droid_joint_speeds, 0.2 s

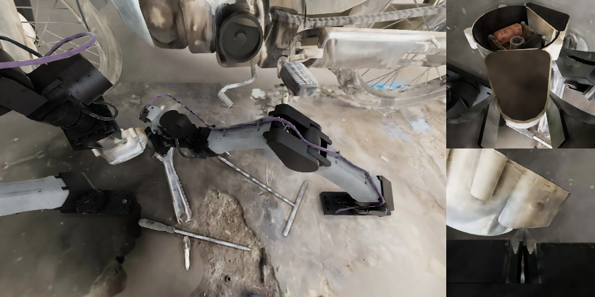R joints 72 153 113 23 -6 16, 192 277 38, 19 94 -29, 91 -28 -30, 0. L joints -43 60 58 -80 -24 -71, 140 321 172, 37 20 -91, 49 -87 1, 51. Camera -82 12 568, 45 0 -90, 1 -100 1

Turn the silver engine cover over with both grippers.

[-0.01, -0.06, -0.12, 0.07, -0.16, -0.01, 1.00, -0.39, 0.01, -0.13, 0.00, 0.12, -0.49, 0.89]
